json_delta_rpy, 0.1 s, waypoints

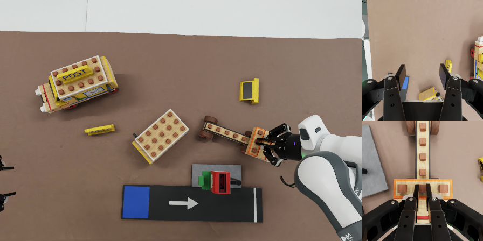R 497 -267 119, 17 46 -87, 94 -35 -1, 13. L 391 410 292, 0 -1 -100, 99 17 0, 58. Camera 450 10 878, 15 -2 -99, 0 -100 2

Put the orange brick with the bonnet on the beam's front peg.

{"right": {"position": {"x": 0.0, "y": 0.7, "z": -1.9}, "rotation": {"roll": 0.5, "pitch": -0.8, "yaw": -0.4}, "grip": 0.00}, "left": {"position": {"x": -0.3, "y": 0.0, "z": 0.0}, "rotation": {"roll": 0.3, "pitch": -0.1, "yaw": 0.2}}}
